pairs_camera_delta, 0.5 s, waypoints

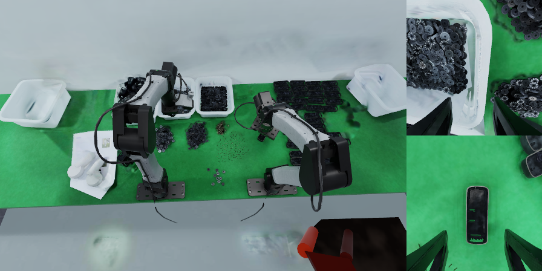R 272 -21 879, 22 20 96, 83 48 -29, 61. L -140 -115 896, 0 31 95, 8 95 -31, 45. Camera 838, -2 -46 -89

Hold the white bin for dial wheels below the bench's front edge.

R: position x=+3 y=+2 z=+9 rotation rx=+0.0 ry=+0.1 rz=+0.2 grip=-1 | L: position x=+2 y=+4 z=+15 rotation rx=-0.2 ry=+0.2 rz=+0.5 grip=-1
